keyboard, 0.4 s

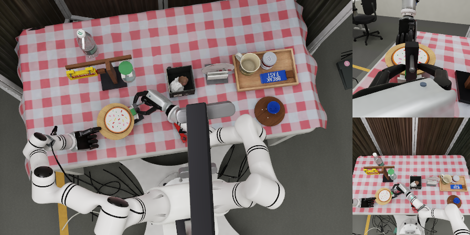R -158 1689 326, -87 26 -42, -43 -1 90, 19, tips 2 78 128, 4 121 134, -8 89 82, -26 88 79, -46 93 78. L -298 1738 254, 89 0 45, 0 100 1, 5, tips -3 80 128, -1 111 134, 9 85 83, 27 86 78, 45 93 75. Camera 1814, 0 99 17, 100 0 0

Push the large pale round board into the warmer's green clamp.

R> x19 L> d7 f1 w4 x5
